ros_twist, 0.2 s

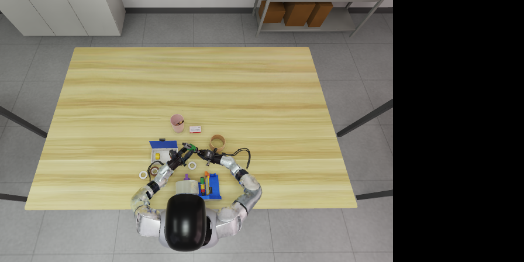R 336 -48 78, 41 82 -39, -91 36 -19, 20. L 336 3 147, 62 -73 28, 77 48 -42, 34. Camera 14 -26 1101, 40 0 -92, 0 -100 0

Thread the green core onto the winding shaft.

right_twist: {linear: {x: 0.000, y: 0.000, z: 0.000}, angular: {x: 0.00, y: 0.00, z: 0.00}}
right_gripper: {position: 0.000}
left_twist: {linear: {x: -0.006, y: -0.016, z: -0.025}, angular: {x: 0.00, y: 0.00, z: 0.00}}
left_gripper: {position: 0.027}
